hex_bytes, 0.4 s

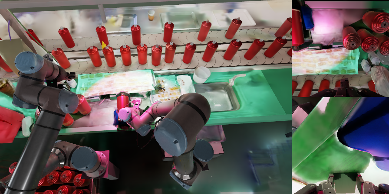R -17 1058 503, 36 83 43, -77 0 64, 45. L -415 662 518, -4 88 47, -100 -2 -6, 0. Camera 1072, -1 86 52, 100 1 0

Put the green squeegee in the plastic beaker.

7767FD7238088037FBF20800800800800800800FFD
